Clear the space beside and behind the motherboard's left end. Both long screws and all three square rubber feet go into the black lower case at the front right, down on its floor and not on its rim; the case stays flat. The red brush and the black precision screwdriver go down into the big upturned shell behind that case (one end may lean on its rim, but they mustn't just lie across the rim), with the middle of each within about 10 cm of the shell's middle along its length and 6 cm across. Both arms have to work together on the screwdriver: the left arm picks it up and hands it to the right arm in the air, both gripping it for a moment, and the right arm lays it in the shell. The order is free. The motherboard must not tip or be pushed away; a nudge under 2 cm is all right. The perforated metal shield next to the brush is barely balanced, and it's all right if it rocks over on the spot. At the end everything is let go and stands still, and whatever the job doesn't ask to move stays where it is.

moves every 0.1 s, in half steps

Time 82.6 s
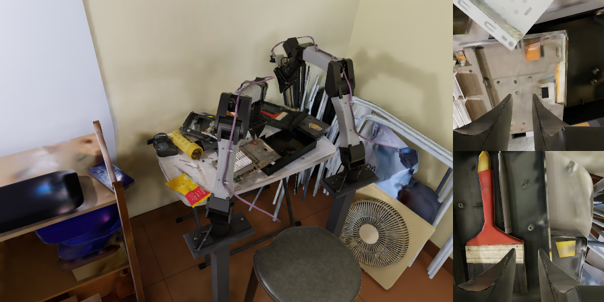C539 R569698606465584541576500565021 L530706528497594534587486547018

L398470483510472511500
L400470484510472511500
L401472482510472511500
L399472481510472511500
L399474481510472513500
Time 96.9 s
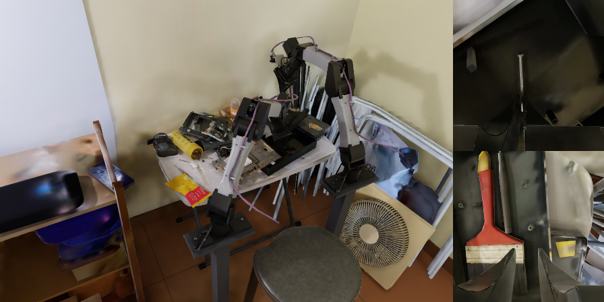C539 R569698606465584541576500565021 L567728544524587542594467514002

L504526482496506500499
L499528478496506500499
L498532475493506501499
L496534474493506501499
L498534475490506502499
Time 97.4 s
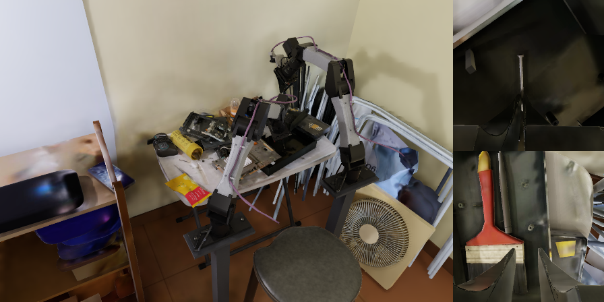C539 R569698606465584541576500565021 L567728544526586545593465512002

L498534475489506504499
L498534475489506504499
L498534475489506504499
L498534475489506504499
L498534475489506504499
L498534475489506504499
L498534475489506504499
L498534475489506504499
L498534475489506504499
L505494489496506500517
L514452504503506497517
L515428507503506497513
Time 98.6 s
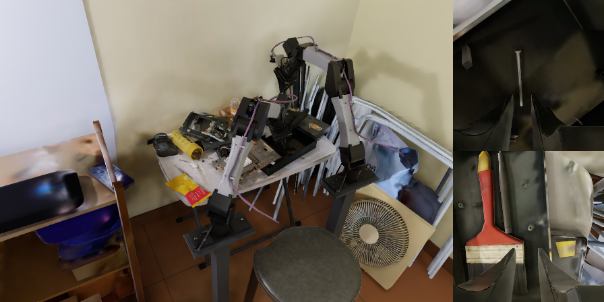C539 R569698606465584541576500565021 L567727543527587542593465513017

L516410514508504497500
L511380520511496494500
L499364517507488494500
L478366510507482494500
L465366515511478490500
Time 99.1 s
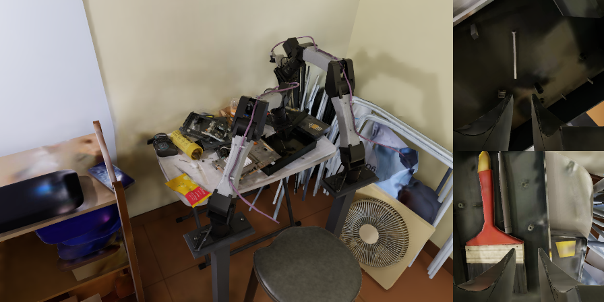C539 R569698606465584541576500565021 L566716542523590538593468518017

L438386507510476492500
L424392508512474492500
L417408500510474492500
L414434486505476494500
L414452481502478496500
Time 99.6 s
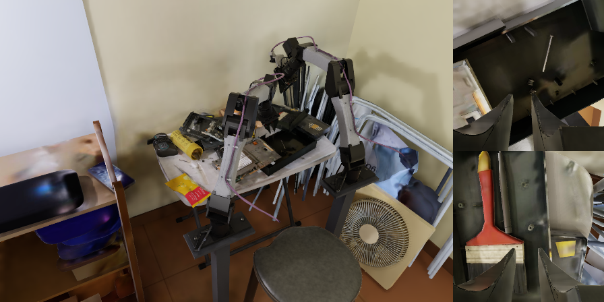C539 R569698606465584541576500565021 L549707542518590541588467534017

L416458482502480496500
L418456483504480495500
L418452483504480495500
L419450486507480494500
L421450486507480494500
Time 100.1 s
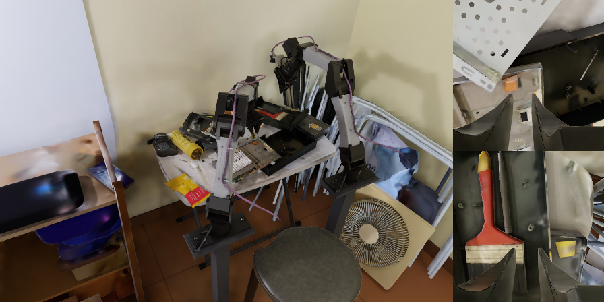C539 R569698606465584541576500565021 L530708538511592538583471548017

L421454485505482494500
L423454485505482494500
L423458481504482495500
L424460479502482495500
L425460477502484495500
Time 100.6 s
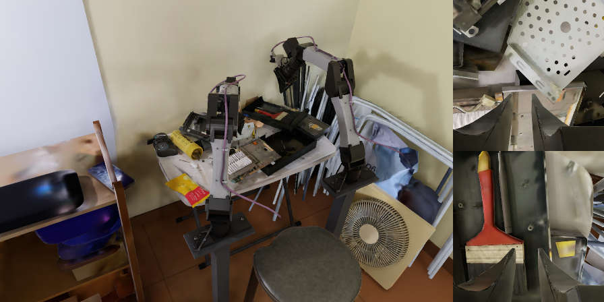C539 R569698606465584541576500565021 L511707536505593536574472561017

L424460479502484495500
L425460477503486497500
L425462477503486497500
L425462477503488497500
L424464479503488497500
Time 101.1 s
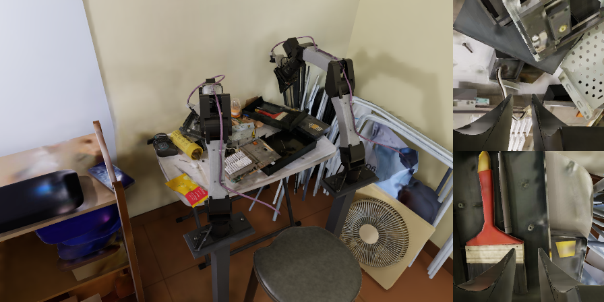C539 R569698606465584541576500565021 L493708532500595532563475573017

L424464479503488497500
L426464480503488499500
L426464480504488500500
L425462486504488500500
L422462487504488500500
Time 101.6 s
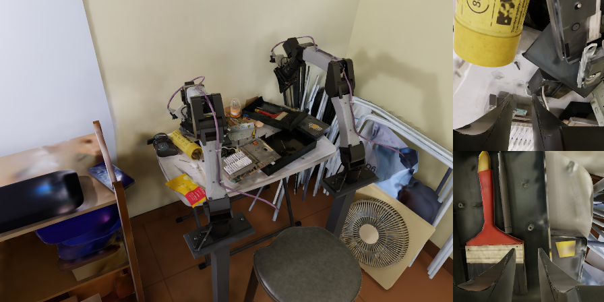C539 R569698606465584541576500565021 L475708526497596527553479582017

L423462492506488501500
L420472497506488501500
L423484496503488499500
L431508498501488498500
L443520501500488500500
